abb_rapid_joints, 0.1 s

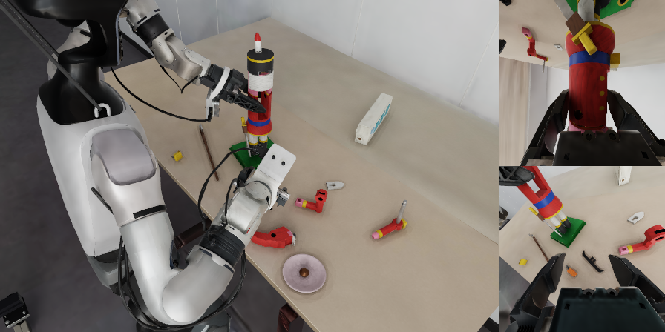R joints 2 -52 -8 -35 76 49 -2, 262 -121 75, 61 57 -54, 47 -82 -33, 69. L joints -128 54 -142 -28 60 24 -15, 348 22 157, 69 -52 -50, 59 80 -2, 52. Camera -66 -547 624, 40 61 -69, 83 -56 0
T_ROB_R: MoveAbsJ [1.8,-51.7,-7.5,-35.4,75.9,48.8,-2.4], vmax, fine, tool0;
T_ROB_R: g_MoveTo 69.1;
T_ROB_L: MoveAbsJ [-128.0,54.2,-142.2,-27.5,59.8,24.3,-15.0], vmax, fine, tool0;
T_ROB_L: g_MoveTo 51.8;

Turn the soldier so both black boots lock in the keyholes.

T_ROB_R: g_MoveTo 68.4;
T_ROB_L: MoveAbsJ [-126.9,56.2,-142.2,-19.2,66.7,18.8,1.5], vmax, fine, tool0;
T_ROB_L: g_MoveTo 41.5;
